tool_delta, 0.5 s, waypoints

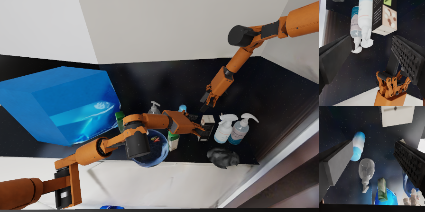R 203 491 504, -29 95 7, -19 1 -98, 57. L 170 479 390, 73 54 42, -52 3 86, 55. Base. Camera 701, 0 70 71, 100 -1 0

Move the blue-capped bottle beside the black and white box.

R483475525506495515499 L500500500500500500502 B500500499
